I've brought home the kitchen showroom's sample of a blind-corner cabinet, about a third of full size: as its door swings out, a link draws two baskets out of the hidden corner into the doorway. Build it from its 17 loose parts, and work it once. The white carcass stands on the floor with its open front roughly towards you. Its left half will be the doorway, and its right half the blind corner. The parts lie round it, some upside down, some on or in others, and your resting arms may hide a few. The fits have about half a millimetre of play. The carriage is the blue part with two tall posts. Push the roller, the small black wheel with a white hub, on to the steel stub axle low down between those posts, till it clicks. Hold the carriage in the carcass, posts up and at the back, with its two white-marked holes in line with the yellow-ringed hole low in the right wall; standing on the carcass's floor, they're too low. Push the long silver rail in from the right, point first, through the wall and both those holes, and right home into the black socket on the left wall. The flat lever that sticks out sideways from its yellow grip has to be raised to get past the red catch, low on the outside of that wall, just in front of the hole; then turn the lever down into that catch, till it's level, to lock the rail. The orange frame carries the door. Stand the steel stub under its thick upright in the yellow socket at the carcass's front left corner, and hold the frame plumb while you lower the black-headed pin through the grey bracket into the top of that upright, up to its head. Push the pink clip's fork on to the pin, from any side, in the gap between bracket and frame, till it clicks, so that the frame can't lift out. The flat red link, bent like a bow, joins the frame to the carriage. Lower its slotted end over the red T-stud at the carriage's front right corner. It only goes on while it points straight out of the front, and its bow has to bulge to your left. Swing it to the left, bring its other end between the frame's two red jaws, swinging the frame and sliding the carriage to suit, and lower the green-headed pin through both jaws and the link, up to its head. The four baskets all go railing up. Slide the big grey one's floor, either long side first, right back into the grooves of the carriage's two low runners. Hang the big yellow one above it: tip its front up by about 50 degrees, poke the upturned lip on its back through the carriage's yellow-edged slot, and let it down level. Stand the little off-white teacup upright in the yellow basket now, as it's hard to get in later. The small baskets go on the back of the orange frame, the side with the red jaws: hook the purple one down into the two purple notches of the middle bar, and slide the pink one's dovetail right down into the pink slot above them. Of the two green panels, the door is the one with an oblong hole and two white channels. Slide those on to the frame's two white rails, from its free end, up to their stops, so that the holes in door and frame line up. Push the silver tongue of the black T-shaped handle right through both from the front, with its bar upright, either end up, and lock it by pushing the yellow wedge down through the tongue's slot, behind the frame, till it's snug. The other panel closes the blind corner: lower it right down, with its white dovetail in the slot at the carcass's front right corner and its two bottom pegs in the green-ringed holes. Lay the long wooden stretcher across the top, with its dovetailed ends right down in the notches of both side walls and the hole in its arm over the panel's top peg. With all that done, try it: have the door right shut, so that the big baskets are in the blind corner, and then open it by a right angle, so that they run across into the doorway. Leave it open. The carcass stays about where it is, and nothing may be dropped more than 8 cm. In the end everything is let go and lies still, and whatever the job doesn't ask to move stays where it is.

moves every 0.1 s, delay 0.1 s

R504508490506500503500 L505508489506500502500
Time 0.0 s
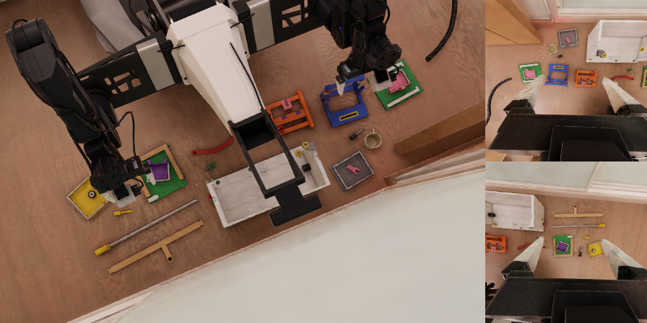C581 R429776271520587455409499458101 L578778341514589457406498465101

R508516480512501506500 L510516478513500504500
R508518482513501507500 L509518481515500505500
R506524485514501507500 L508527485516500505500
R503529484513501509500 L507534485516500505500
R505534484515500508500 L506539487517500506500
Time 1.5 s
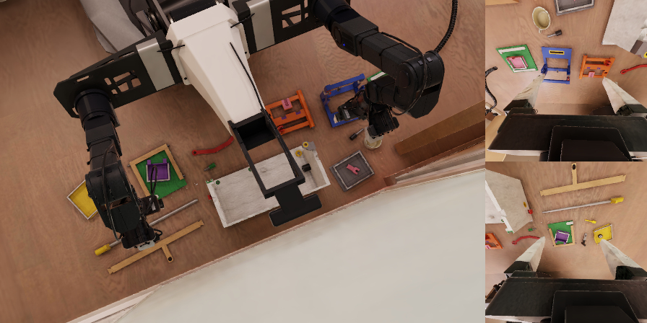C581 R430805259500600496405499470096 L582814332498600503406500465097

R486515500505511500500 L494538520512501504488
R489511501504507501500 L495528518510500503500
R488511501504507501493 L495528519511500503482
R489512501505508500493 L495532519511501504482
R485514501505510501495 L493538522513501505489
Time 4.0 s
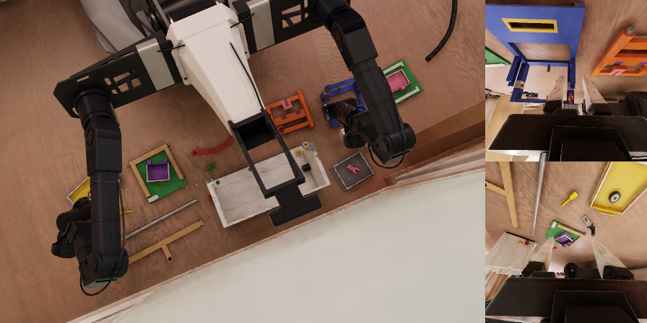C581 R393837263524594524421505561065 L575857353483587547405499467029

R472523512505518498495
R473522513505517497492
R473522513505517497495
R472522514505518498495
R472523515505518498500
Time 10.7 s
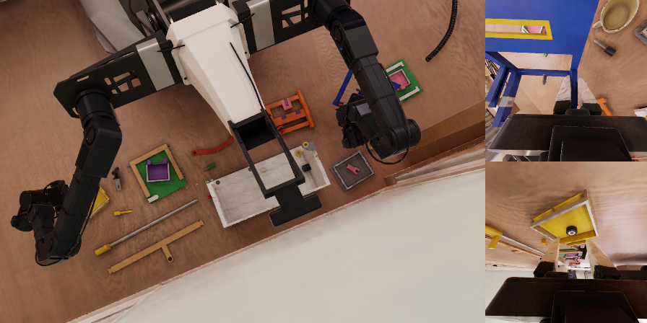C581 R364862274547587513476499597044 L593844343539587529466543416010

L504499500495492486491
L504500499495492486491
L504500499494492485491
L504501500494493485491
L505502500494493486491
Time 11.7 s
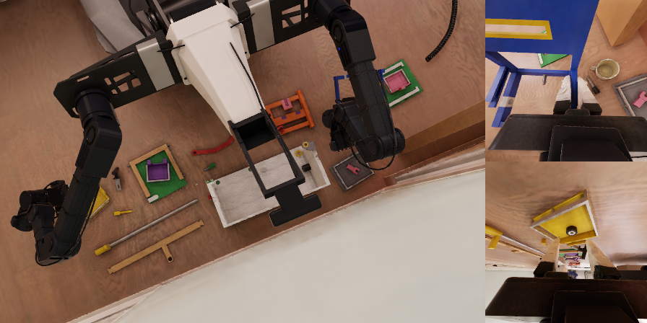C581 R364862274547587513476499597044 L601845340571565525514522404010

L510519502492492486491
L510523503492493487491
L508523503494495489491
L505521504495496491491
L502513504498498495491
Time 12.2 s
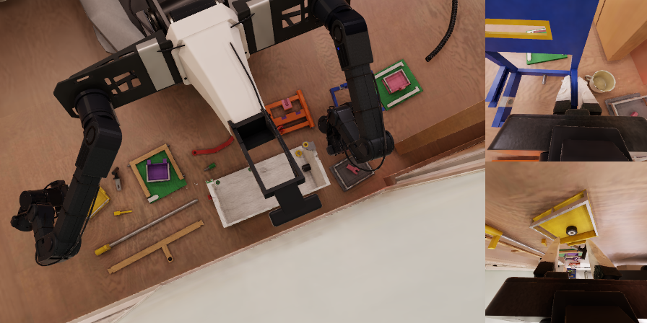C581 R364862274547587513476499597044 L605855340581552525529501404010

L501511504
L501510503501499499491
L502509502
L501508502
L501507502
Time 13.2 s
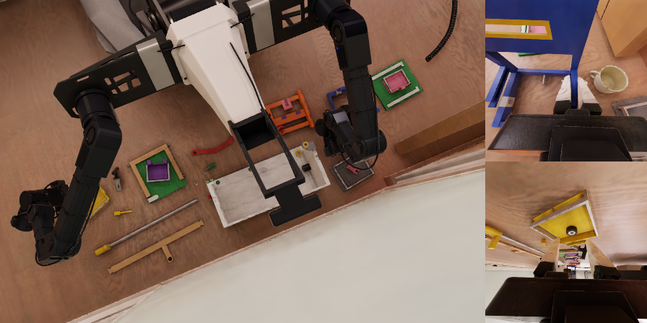C581 R364862274547587513476499597044 L605863340582551525530498405010

L501499502
hold
hold
L501498501
hold
hold
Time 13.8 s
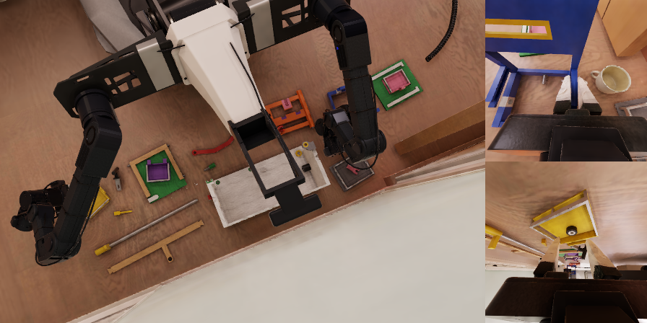C581 R364862274547587513476499597044 L605863341582550526530499405010

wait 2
L500502500
L500504500
L500506500
L500507501
L499507502
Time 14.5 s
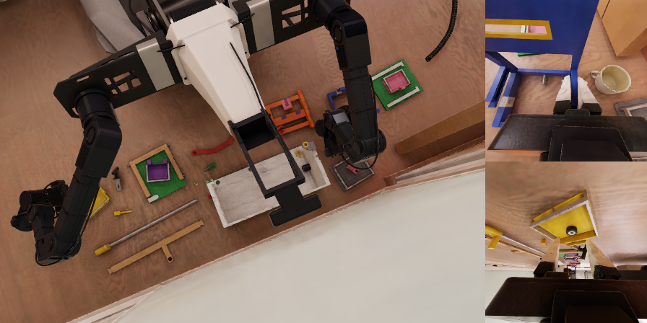C581 R364862274547587513476499597044 L606864340583550526531499405010

L499507501
L499505501
L499504501
L500500500500500500491
hold
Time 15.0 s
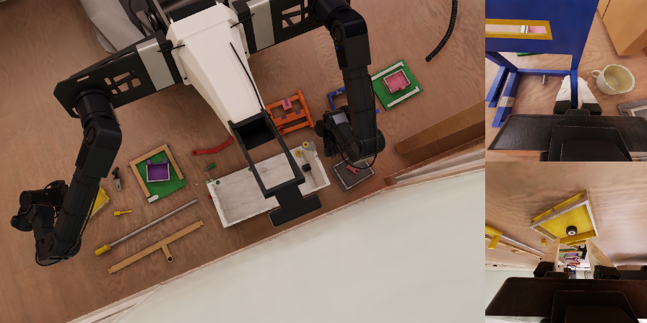C581 R364862274547587513476499597044 L606865340583549526530499405010

hold
hold
L499501500500500500514
L499501500500500500511
L499501500500500501509
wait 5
L490489496500501501500
L480479493501501502500
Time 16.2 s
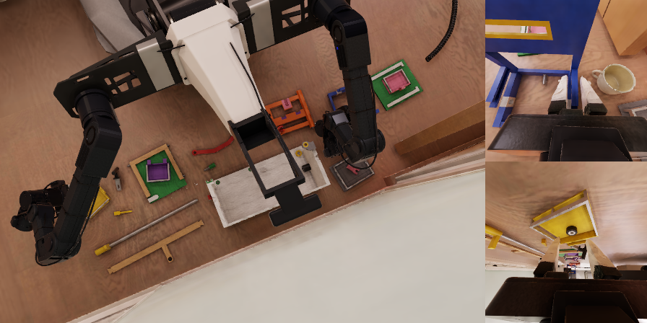C581 R364862274547587513476499597044 L606864341583549527531500405020

L482480493
L493479494504503508500
L503475499507505513500
L504475499509507515500
L502480495508508513500
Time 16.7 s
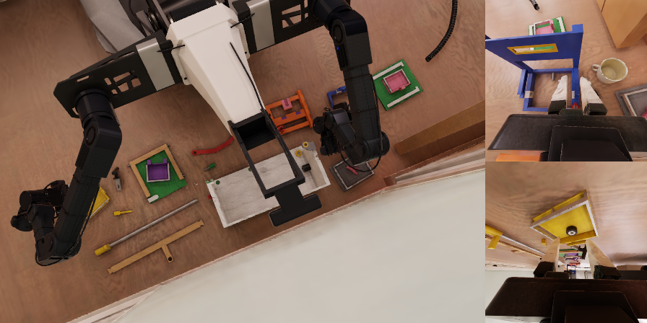C581 R364862274547587513476499597044 L600855341576560527522516404020

L498488493507509513500
L497492494507509514500
L497495494506509514500
L498495495506510513500
L497496496506510513500
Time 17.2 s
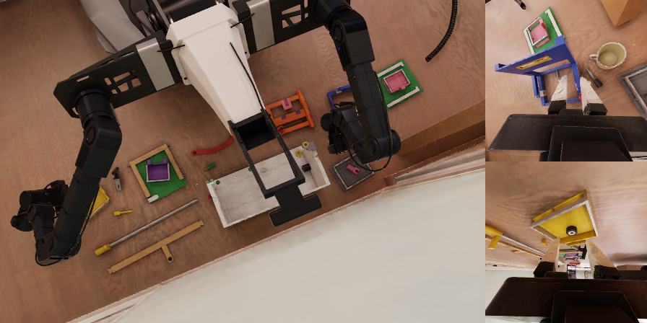C581 R364862274547587513476499597044 L598853339564573524501531405020

L497497497506510514500
L498497497505511514500
L498497499505511514500
L498497500505511513500
L498497500505511513500
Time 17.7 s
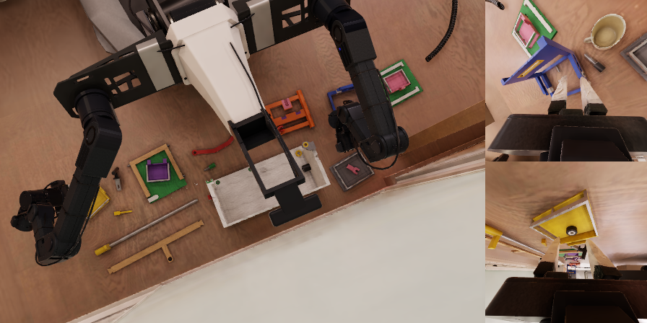C581 R364862274547587513476499597044 L595853338547586521470538412020

L497497501505512514500
L497497501504512514500
L496497502503512513500
L496498503503512513500
L495498505504512513505
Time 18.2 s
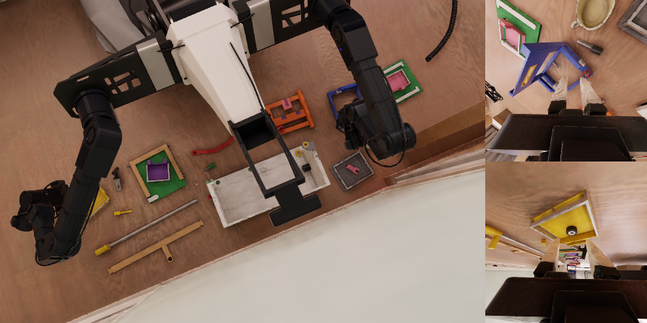C581 R364862274547587513476499597044 L592853339530593519445533424020

L495498505504513513505
L493498505503513513500
L493498506502513512500
L491500508503513512500
L490502509503513513500
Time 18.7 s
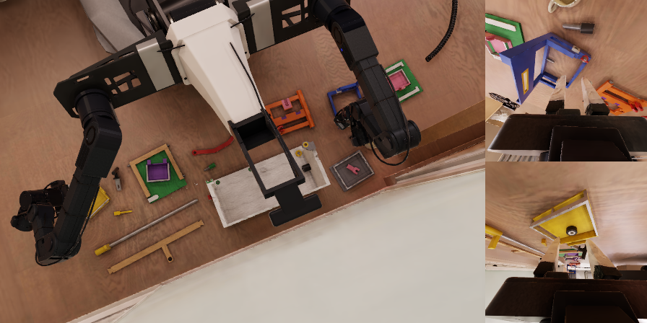C581 R364862274547587513476499597044 L588853341512597519422521441024

L489506509503514513500
L490510509502514512500
L494509507502508507500
L498510507502504504500
L499511506501505504500
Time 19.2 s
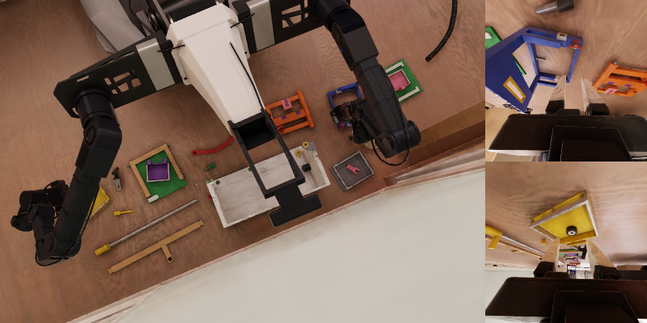C581 R364862274547587513476499597044 L583855344498598522409507459024

L500512505501505503500
L500511506501503503500
L500509505501503503500
L500508505501503502500
L500508504501503502500
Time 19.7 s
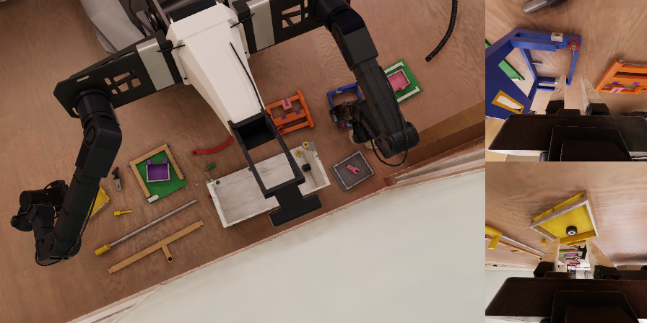C581 R364862274547587513476499597044 L583860346494597523406502466024

L499508504500503502500
L500506503
L500504502
L502502500
L502502499
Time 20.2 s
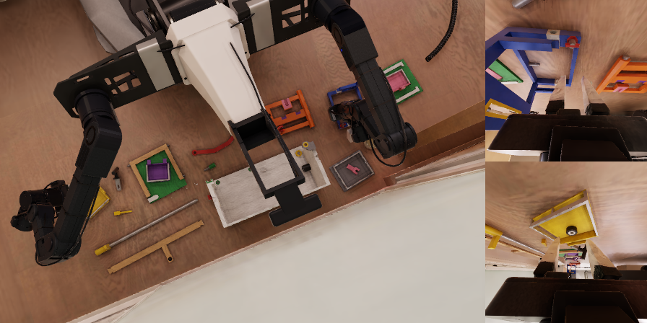C581 R364862274547587513476499597044 L582862348492597524405500469024

L502501499
L501501499
hold
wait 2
L500509502500501500500
L500517504501502500500
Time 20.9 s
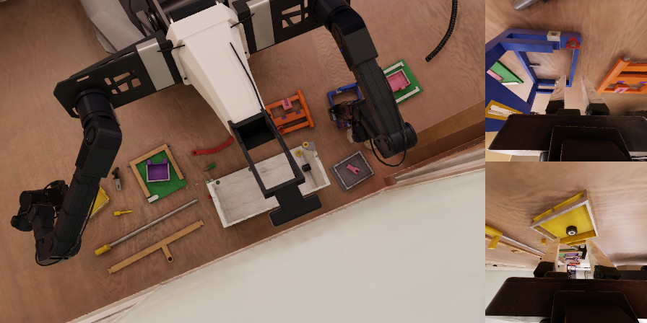C581 R364862274547587513476499597044 L582862347493597524405500469024

L499519507501502499500
L497516508
L496513507
L497510504501501500500
L498508502
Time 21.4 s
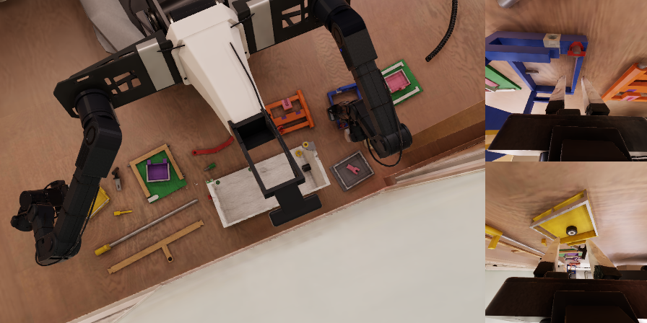C581 R364862274547587513476499597044 L583869349495597524404502471024

L498507502
L498507502
L498507503
L498507503
L498505502
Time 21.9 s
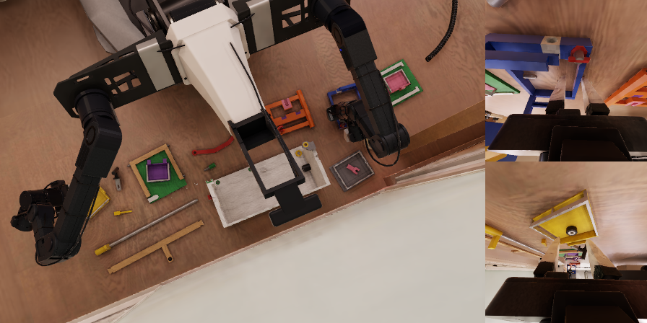C581 R364862274547587513476499597044 L583873350495597525404503471024

L498502501
hold
L498500500500501500476
L498500500500501500476
L499500500500500500488
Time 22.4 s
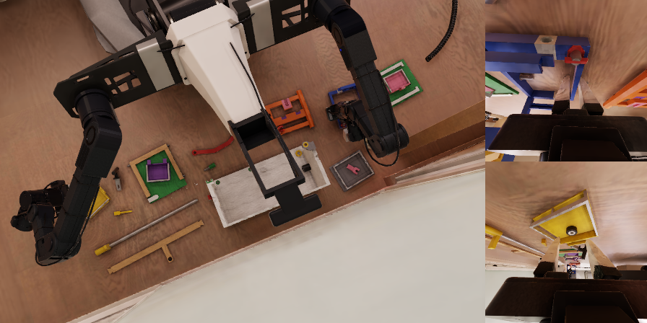C581 R364862274547587513476499597044 L583873351495597525404503471010

L499500500500500500493
L499500500500500500493
L499500500500500500493
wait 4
R505508501499501501500
R509515502
R513516505
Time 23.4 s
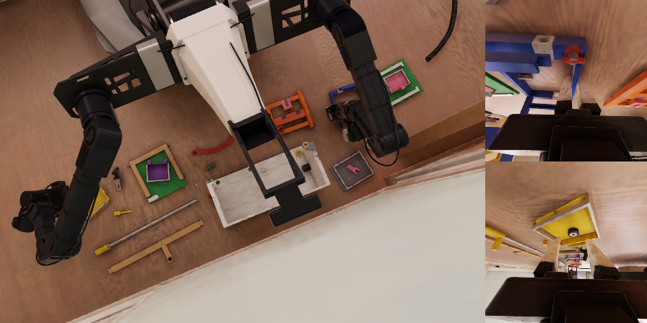C581 R365864273546588511477500597044 L583873351496597525404503472008

R511514506
R507511504501500501500
R506509503
R506507503
R504505503
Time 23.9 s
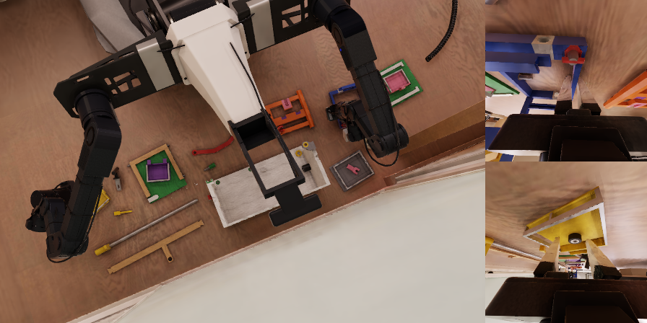C581 R369870274546588511476500597044 L583873351496597525404503472008

R503505503
R503506502
R504507502
R503506502
R501503501
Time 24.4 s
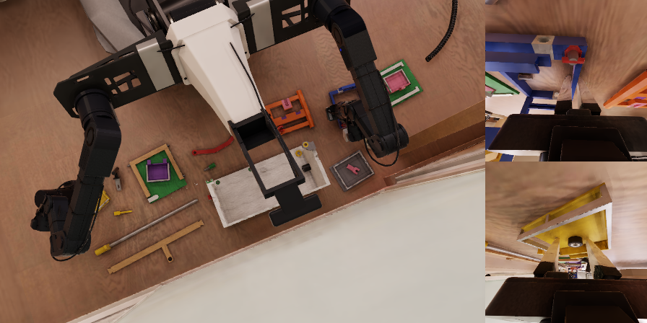C581 R370872275546588512477499597044 L583873351496597525404503472008

hold
R500500500500500500467
R500500500500500500467
R500500500500500500479
R500500500500500500486
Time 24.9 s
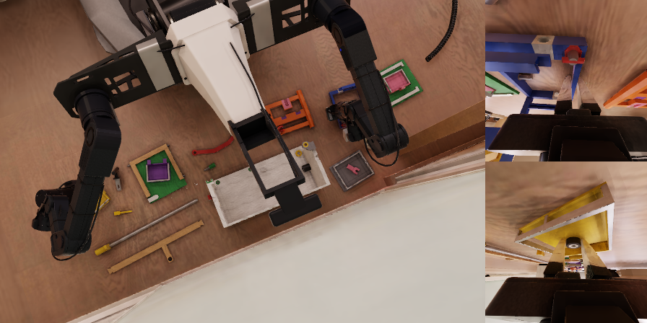C581 R371873275546588512477499597026 L583873351496597525404503472008

R500500500500500500486
R500500500500500500486
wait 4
R501484499 L498484499
R503467498 L497468498499499500493
R520457493500499499490 L488454488497498499493
R535456485499496498490 L482450476493496497493
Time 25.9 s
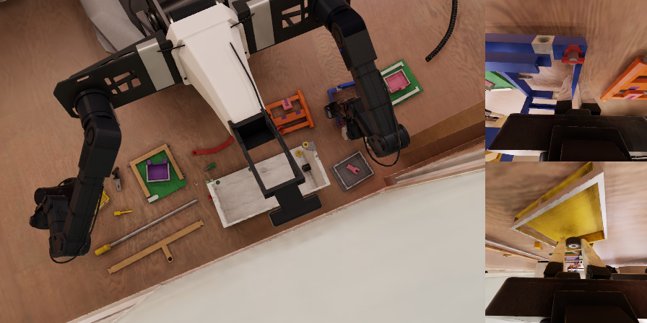C581 R372866277546588513476498597026 L580867351494597525404502471008

R543466487500494496490 L479455471491497498493
R543476490501494496490 L482462475492497499493
R539481494501495497490 L485466479493497498493
R528487496500496498490 L491476485495498498493
R527488496500496498490 L490476485495498499493
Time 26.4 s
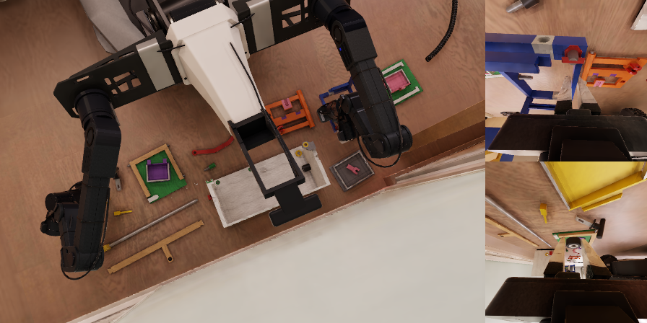C581 R389853274549585518470498595026 L570850341495599513406500466008

R531487497501496498490 L489473484495497499493
R539484498502495497490 L485468481493497500493
R529488497500496497490 L491475484494498499493
R529488497500496497490 L491475485494498500493
R532487498501496498490 L488472485494497500493
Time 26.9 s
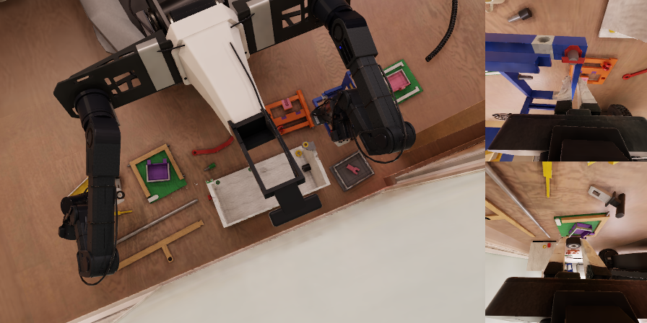C581 R403848274551583522464497593026 L564839335495600505408497462008

R538484499501495497490 L485468482493497501493
R529488497500495497490 L490475486494498501493
R528488498500496498490 L489477486494498502493
R532486499500496498490 L485476485494497502493
R539483500500495496490 L480473482492497503493
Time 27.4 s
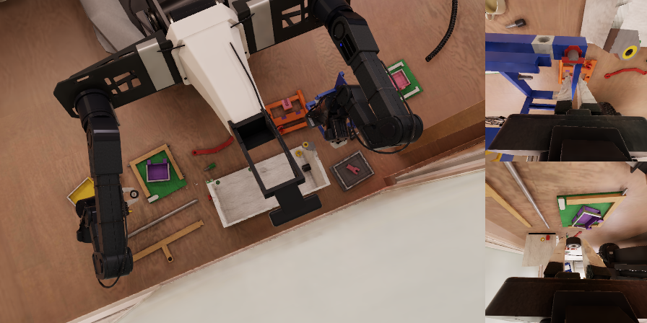C581 R416843274552581528459495591026 L557829328492600496409491459008

R529487499500496497490 L486479486494498503493
R529488499500496497490 L482483487494499504493
R532486500500496497490 L478484485493499505493
R539483500499495496490 L470483483491499507493
R528487499499496497490 L479488488494499504493
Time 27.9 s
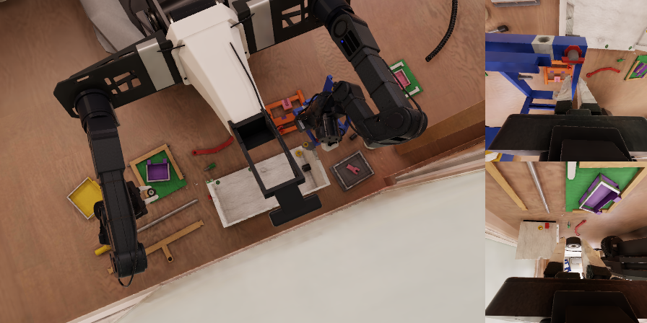C581 R431837275553578532453495588026 L546819321485598484411480458008

R529486500499496496490 L478488490495499505493
R532485501499496497490 L475487489494499507493
R539482503499495496490 L470484485493500509493
R529486500499496496490 L479489489495500506493
R528486501499497496490 L479490487495500506493
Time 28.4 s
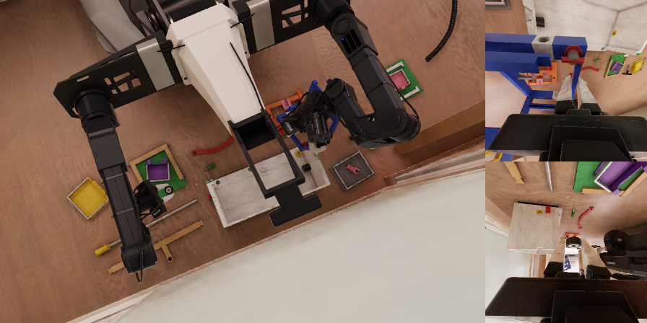C581 R446831277554576536447497585026 L533813316474593475415465461008

R531485503500497497490 L475489485494500508493
R538481504499496495490 L470486482493500510493
R528485501499497496490 L479490487495500507493
R528485502499497496490 L481493488496500508493
R531485503499497497490 L478494485496500509493
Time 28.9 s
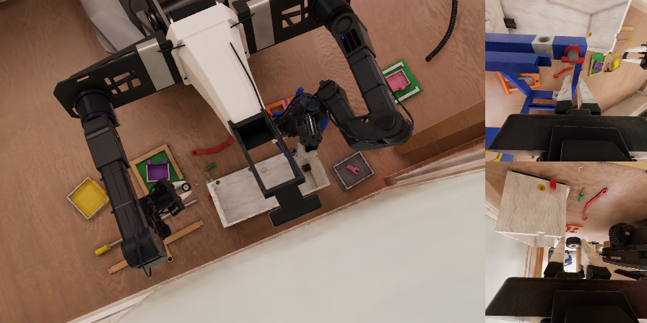C581 R458825278555574539443499582026 L522808310462586467420451465008

R539481503498497494490 L475494482495500511493
R529485500498498495490 L482496486496500508493
R528486504498498496490 L480497487496501508493
R531485507498498497490 L474496484496502511493
R530484508499498495490 L476496484496501511493
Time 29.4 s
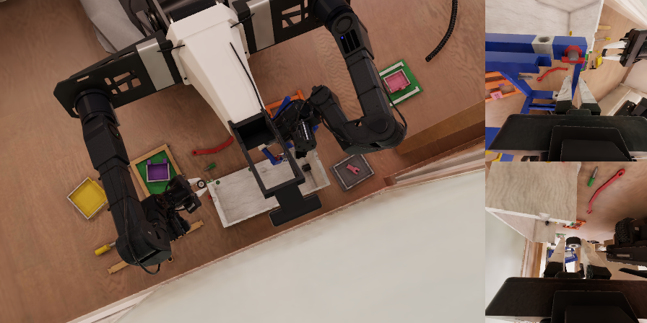C581 R472820281556573540440502580026 L511806303447576462429436470008

R525488509499499497490 L476497483496501512493
R522491513 L472497482496502514493
R517492512 L479499484497501510493
R508495507 L479499484498501510493
R501499503 L475497482497502514493
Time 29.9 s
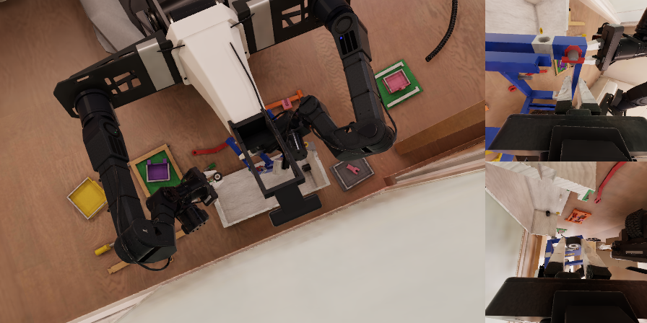C581 R483815285559571540439506579026 L497802296430560460444420478008

L481498484497501511493
L483499485498501510493
L481498486499502511493
L481498483498502510493
L490500488499501505493
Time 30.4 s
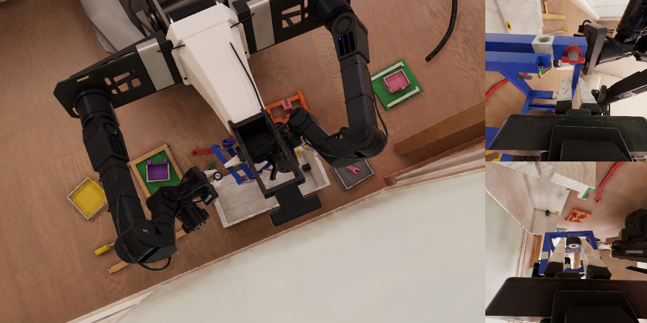C581 R483815286558571540439506579026 L486800290418542461461409483008

L492500490499500505493
L492498491499501506493
L492499490499500506493
L494500492499500504493
L495500493499500503493
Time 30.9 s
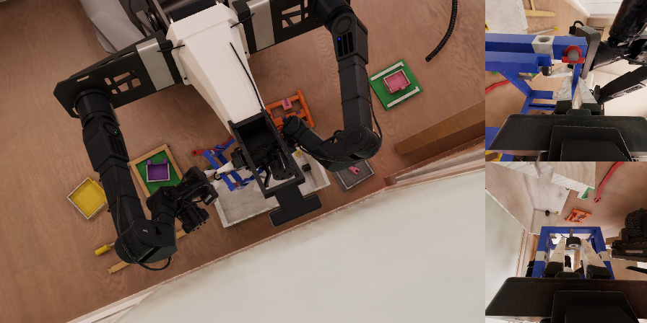C581 R483815286558571540439506579026 L481800286414533462470406486008

L496499493499500503493
L496499493499500503493
L497499493499500503493
L497499494500500503493
L500500495
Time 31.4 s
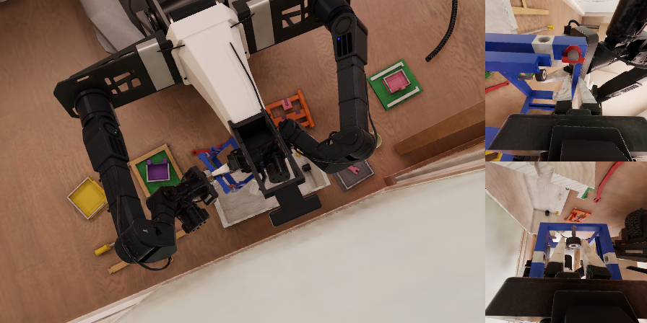C581 R483815286558571540439506579026 L478799284412528462475404488008

L501500496
L503500497
L503500497
L503500496
L503500497
L503499496
